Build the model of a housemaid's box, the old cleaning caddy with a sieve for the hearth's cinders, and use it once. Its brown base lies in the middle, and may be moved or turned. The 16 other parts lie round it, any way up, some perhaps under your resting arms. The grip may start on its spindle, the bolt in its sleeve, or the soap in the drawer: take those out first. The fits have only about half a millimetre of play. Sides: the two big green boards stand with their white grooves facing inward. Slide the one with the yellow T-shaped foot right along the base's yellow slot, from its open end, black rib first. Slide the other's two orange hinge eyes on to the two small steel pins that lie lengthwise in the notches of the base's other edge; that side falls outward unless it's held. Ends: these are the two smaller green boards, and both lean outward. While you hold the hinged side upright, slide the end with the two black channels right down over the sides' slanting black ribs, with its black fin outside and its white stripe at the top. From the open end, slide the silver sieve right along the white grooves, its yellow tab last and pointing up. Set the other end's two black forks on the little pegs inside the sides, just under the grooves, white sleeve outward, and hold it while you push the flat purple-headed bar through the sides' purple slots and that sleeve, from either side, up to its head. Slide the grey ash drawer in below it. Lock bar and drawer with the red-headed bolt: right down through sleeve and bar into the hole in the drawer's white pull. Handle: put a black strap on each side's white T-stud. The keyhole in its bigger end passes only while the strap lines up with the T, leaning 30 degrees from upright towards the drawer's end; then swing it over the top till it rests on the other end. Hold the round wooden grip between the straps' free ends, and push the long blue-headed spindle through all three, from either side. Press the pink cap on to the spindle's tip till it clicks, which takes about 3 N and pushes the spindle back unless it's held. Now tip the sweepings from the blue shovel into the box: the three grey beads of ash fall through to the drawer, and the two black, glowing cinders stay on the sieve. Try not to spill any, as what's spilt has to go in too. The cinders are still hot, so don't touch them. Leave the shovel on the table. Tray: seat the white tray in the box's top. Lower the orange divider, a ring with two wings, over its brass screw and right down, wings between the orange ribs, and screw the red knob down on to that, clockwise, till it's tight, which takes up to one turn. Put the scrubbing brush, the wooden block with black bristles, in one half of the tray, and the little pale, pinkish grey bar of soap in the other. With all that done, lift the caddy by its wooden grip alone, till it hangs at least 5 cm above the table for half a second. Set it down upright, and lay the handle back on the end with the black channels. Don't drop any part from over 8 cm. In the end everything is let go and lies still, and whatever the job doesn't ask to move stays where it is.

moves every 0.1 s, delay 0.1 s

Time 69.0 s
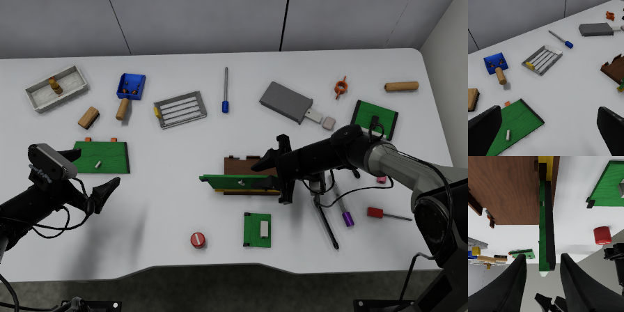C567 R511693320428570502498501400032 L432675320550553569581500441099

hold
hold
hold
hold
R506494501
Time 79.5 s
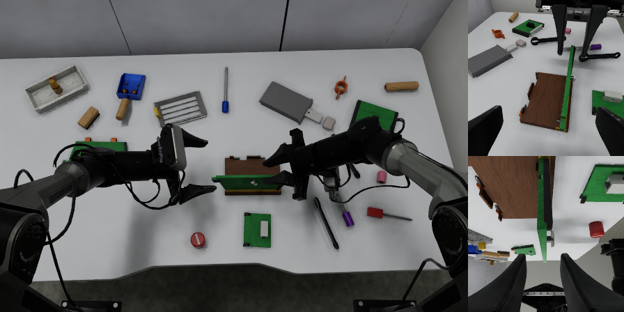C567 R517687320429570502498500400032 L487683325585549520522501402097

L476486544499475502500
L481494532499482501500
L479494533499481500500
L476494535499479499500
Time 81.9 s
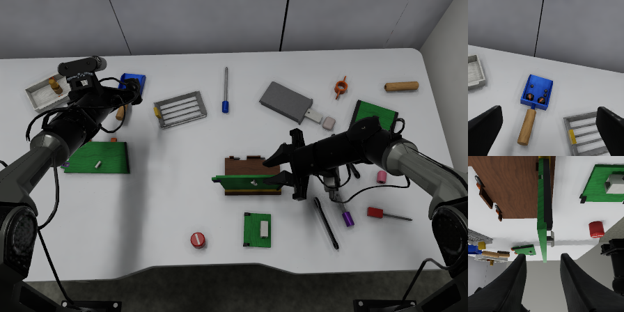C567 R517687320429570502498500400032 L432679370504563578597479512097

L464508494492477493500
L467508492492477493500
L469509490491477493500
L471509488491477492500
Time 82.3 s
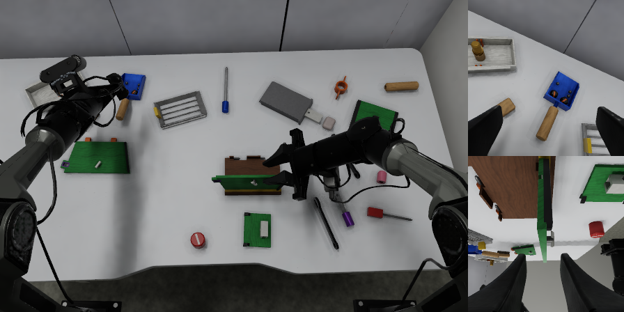C567 R517687320429570502498500400032 L423682368491569571589474537097

L473509486491477492500
L475510484491478492500
L477510483490478491500
L480510482490478491500
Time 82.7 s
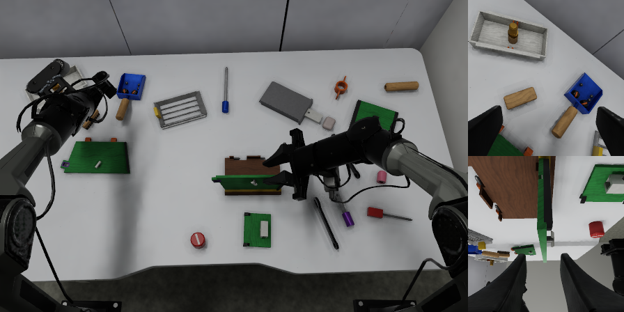C567 R517687320429570502498500400032 L416685364482577561575471559097

L482509481489478490500
L485509480489479490500
L487509478489479490500
L491509477489479490500
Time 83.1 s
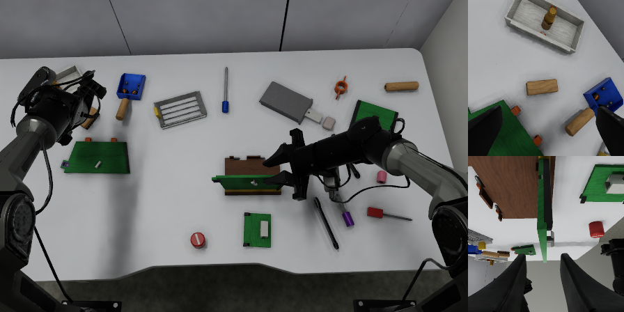C567 R517687320429570502498500400032 L412687359479585547556471577097

L493509477488480489500
L495507477488480489500
L498507476488481488500
L501505475487481488500
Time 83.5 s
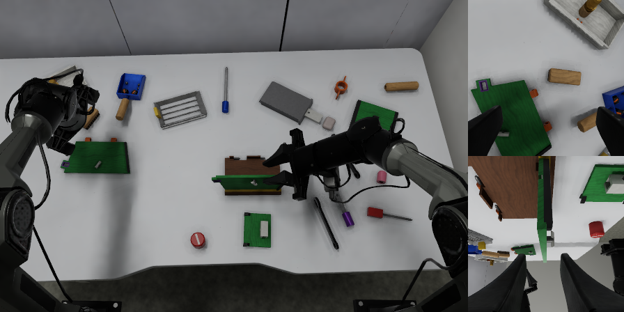C567 R517687320429570502498500400032 L412690352481593532536476590097

L503504475487481488500
L507504476486482487500
L509504475486483487500
L506510481489487490500
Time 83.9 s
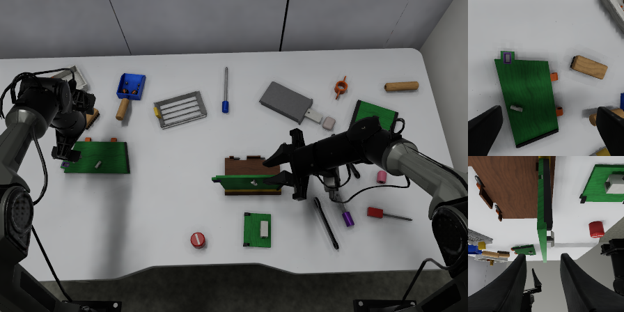C567 R517687320429570502498500400033 L415691346490598517515484598097

L502515487493491494500
L499517492496495497500
L497516493497496498500
L497515494497497499500
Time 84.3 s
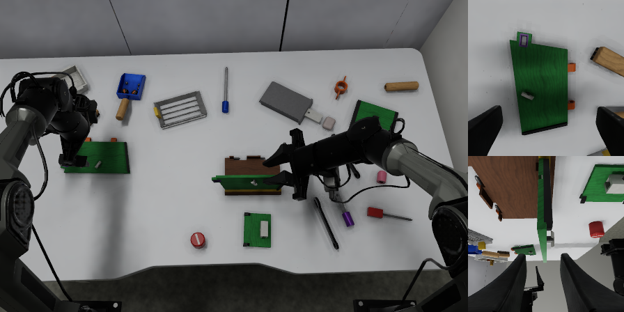C567 R517687320429570502498500400033 L417695342496599509506491599097

L497514494497497499500
L497513494498497499500
L497513493498497499500
L496512494498497500500
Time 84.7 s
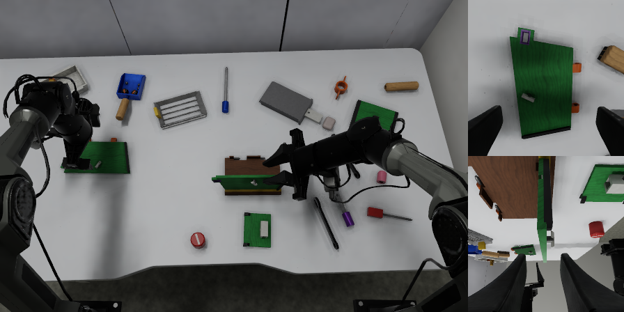C567 R517687320429570502498500400033 L417698342497600508504492600097

L496510494498497500500
L496507494498498500500
L495505494
L495504495
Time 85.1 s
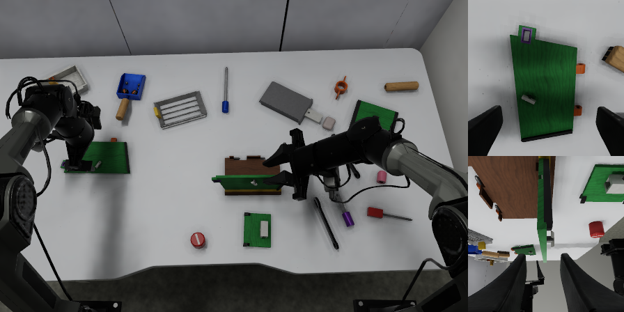C567 R517687320429570502498500400033 L418700341498600508503492600097

L495504495
L496504495
L496503495
L496503495
L496503495
L496503495
L496503495
L496503496
L497502497
L498501498
L499501498
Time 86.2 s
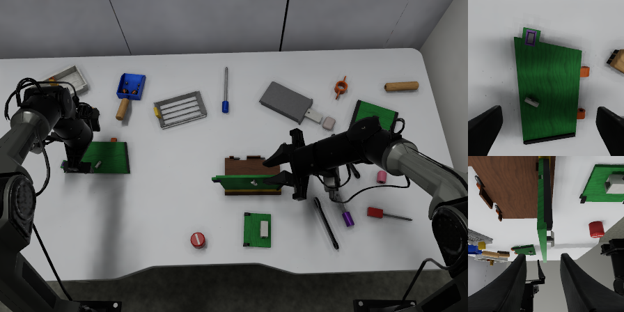C567 R517687320429570502498500400033 L417701340498600506502494600097

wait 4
L499509501
L499517502
L500520503
L500519502
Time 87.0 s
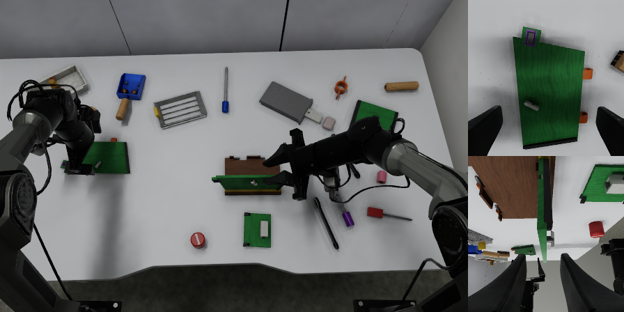C567 R517687320429570502498500400033 L417704341498600506502494600097

L500516502
L500512502
L500510501
L500509501
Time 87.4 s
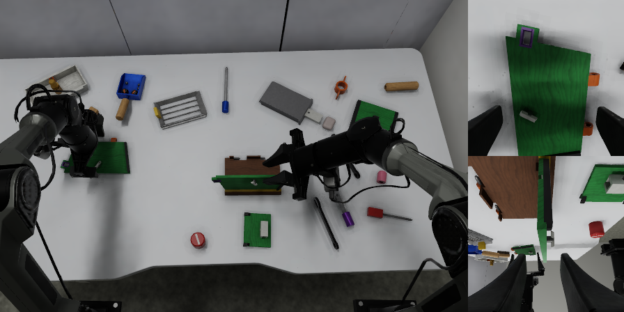C567 R517687320429570502498500400033 L417709341498600506502494600097

L500507501
L500507501
L500508500
L500507500
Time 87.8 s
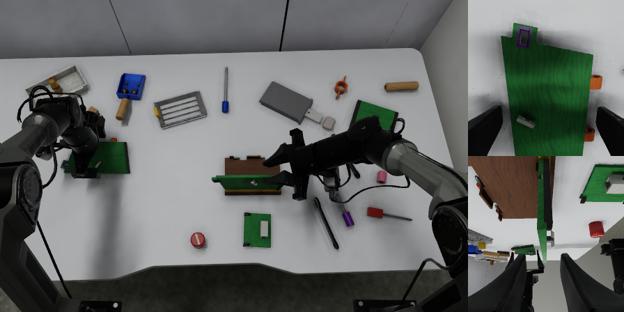C567 R517687320429570502498500400033 L417711341498600506502494600097

L500505500
L500503500
hold
hold
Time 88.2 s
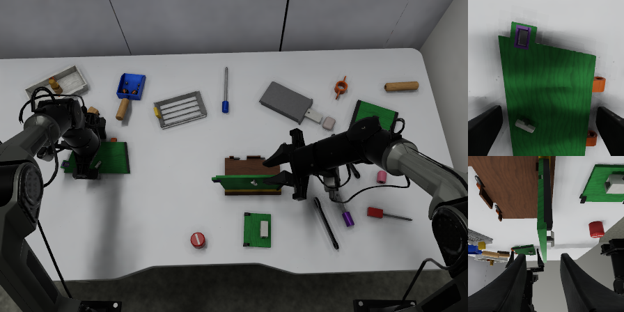C567 R517687320429570502498500400033 L417712341498600506502494600097

hold
L500502499
L500503499
L500503499
L500503500
L500503500
L500503500
L500503499
L500503500
L500503500
L500503500
L500503500
L500503499
L500502500
L500502500
L500502500
L500502500499500500460
L500502500499500500460
L500502501500500500460
L500501501501500500460
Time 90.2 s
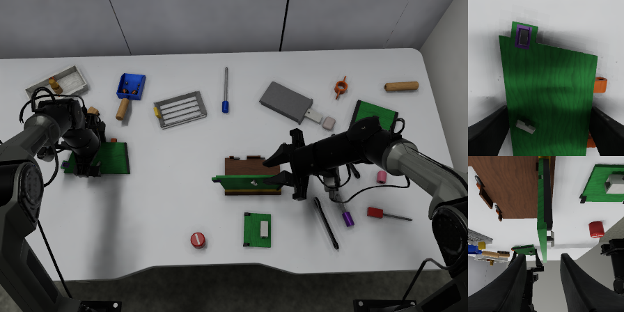C567 R517687320429570502498500400033 L417713341498600506502494600080

L500501501501500500460
L500501501500500500460
hold
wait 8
R507507500504497495540
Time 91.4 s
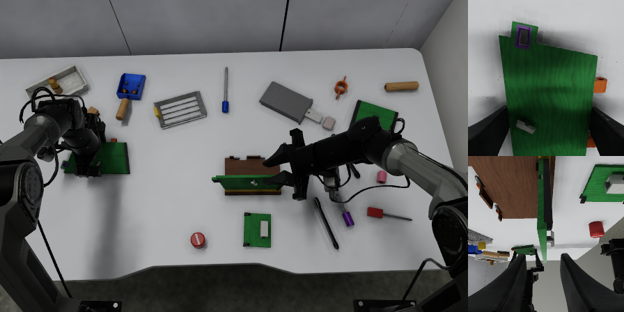C567 R517687320429570502498500400033 L417713341498600506502494600080

R514514501509494489540
R521519504513492484540
R524520506515492482534
R525518507516491482521
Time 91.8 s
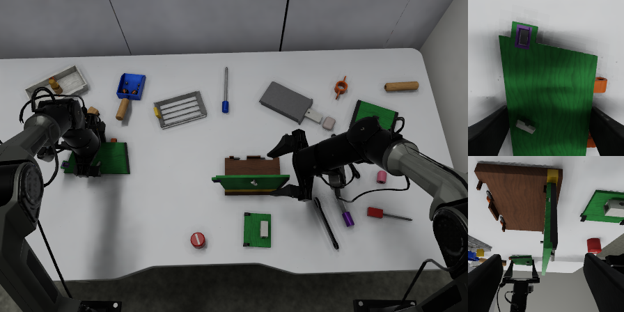C567 R521691321436577504504509400085 L417713341498600506502494600080

R524516507516490483508
R523514508516489483500
R523512510516489483500
R522510511517489484500
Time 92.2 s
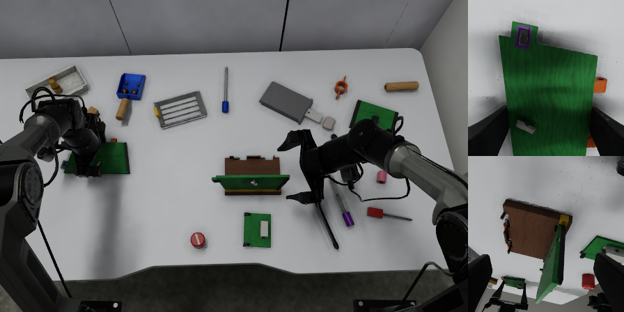C567 R529695324450586511517522404099 L417713341498600506502494600080

R522508513517488484500
R521505514517488485500
R520503516518488485500
R518500516518487485500
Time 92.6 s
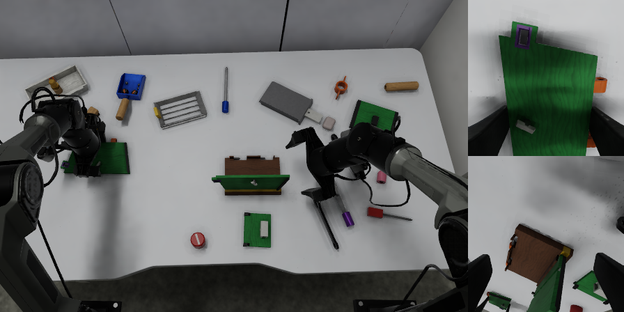C567 R536697327463590520533533412099 L417713341498600506502494600080

R516498517518487485500
R514496518518486486500
R513494518518486487500
R511492519518486487500
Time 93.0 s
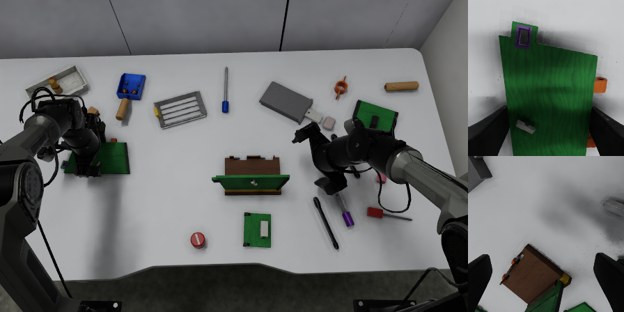C567 R542697333473591532550542424099 L417713341498600506502494600080

R510491519518486487500
R507489519519485487500
R505487519519484488500
R502485519519484488500
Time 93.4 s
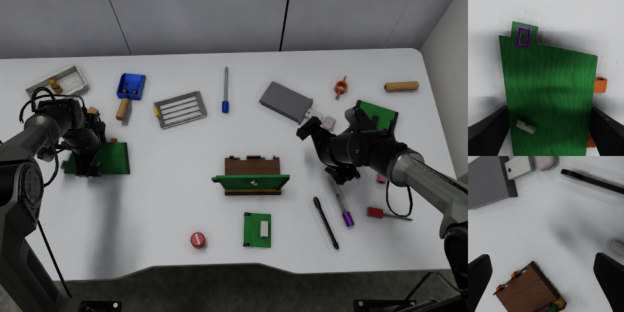C567 R546695338479587544566546441099 L417713341498600506502494600080

R501484518518484489500
R498483517518483489500
R496482517518483490500
R493480516518483490500
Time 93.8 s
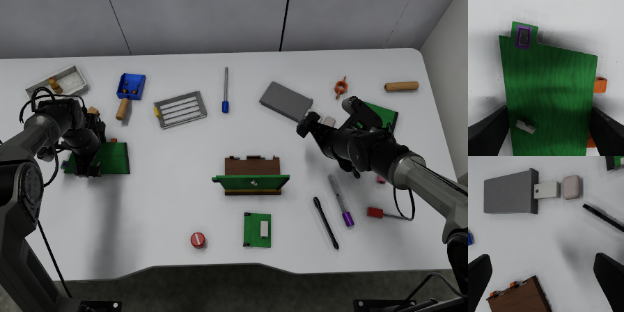C567 R547691344481581556580546461099 L417713341498600506502494600080

R491479515518482490500
R489479513518482490500
R487478512518481490500
R485478509518481491500
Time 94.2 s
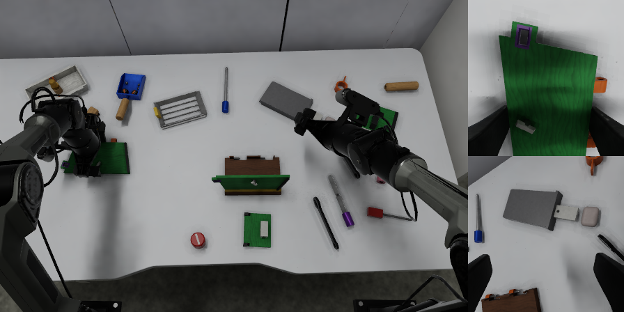C567 R546685348479573565589542483099 L417713341498600506502494600080

R483477508518481491500
R481478506518481492500
R480477505518480492500
R478478503517480492500
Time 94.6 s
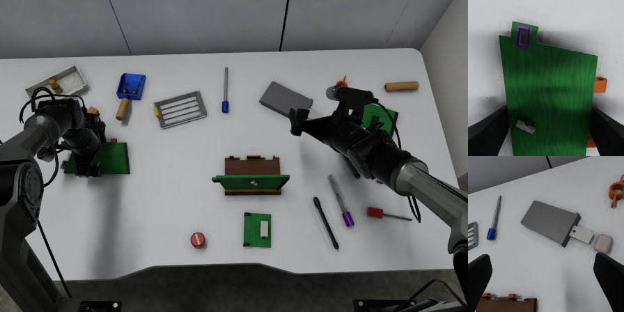C567 R542679351472563572594534507099 L417713341498600506502494600080

R477477501517479492500
R475478497516479493500 L501488501
R473479495515479494500 L502476502
R473481493514480495500 L514469503502501498490
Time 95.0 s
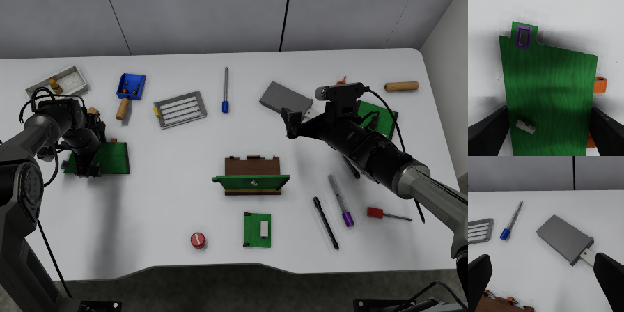C567 R537674352463555575593521531099 L417713341498600505501495600080

R474482491513481495500 L525462506504503497490
R478486491511484497500 L527464507505503496490
R479487491510485496500 L535467507506503495490
R479488489510484496500 L539470506507504494490
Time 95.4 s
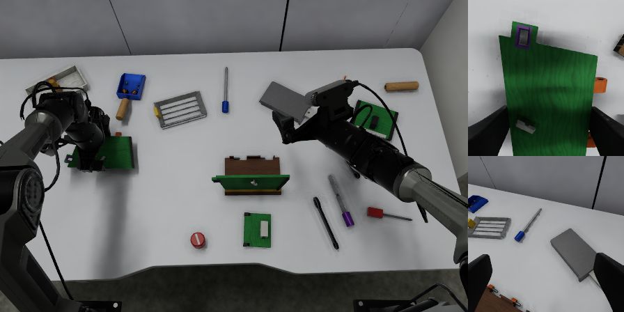C567 R531669351453548574587512548099 L422706342500600508503492600080

R479488489510484496500 L542471506507504493490
R478488487510484496500 L544471504507505492490
R478489485509483496500 L545471503506505492490
R478490484509484497500 L543471502506505492490
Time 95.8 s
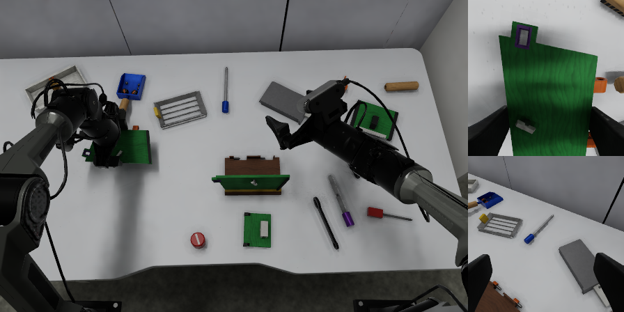C567 R527667349445545571580502561099 L434701344507599513506487599080

R478491483509483497500 L544470500506505492490
R478491482508483497500 L545468499507505491490
R479491482508483497500 L544468499507505491490
R479492480508483497500 L544468497506505491490
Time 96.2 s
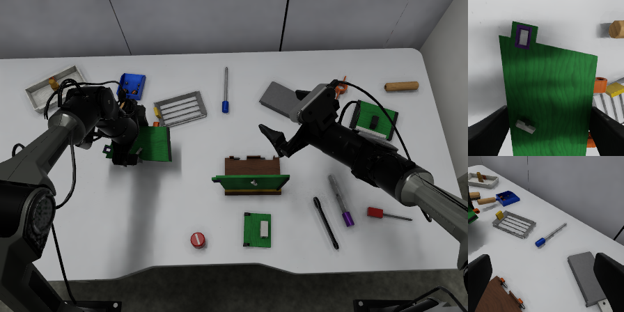C567 R522665345437542565569493572099 L448696343515598516510483598080

R479492478508483497500 L544468495506505491490
R480493478507484497500 L542467495506505491490
R480494477507483497500 L543466493507505490490
R481496475507482497500 L543465492507505490490
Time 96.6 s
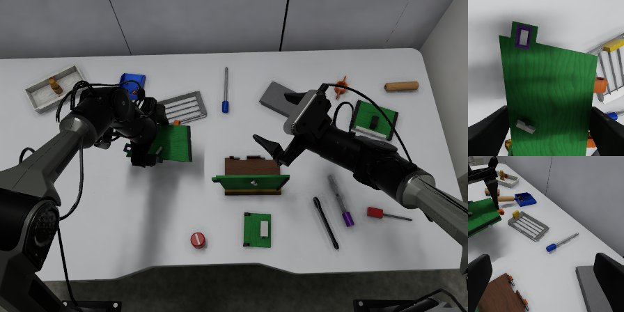C567 R518663340429540558557484581099 L460691341524595518513479597080

R482497475507482497500 L542466491506505490490
R482497474507482497500 L541466487505505490490
R483497473507483497500 L541466486505505490490
R485498474506483497500 L538466486505505490490
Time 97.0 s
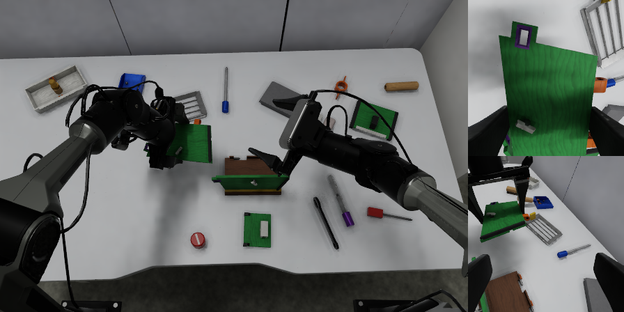C567 R514662335422540549542476587099 L473685338533592520516474595080

R488498479504487498500 L528472490504504492490
R490499481503489498500 L523474491504503493490
R491499482503490499500 L521475491504503494490
R491499482502490499500 L520475491504503494490
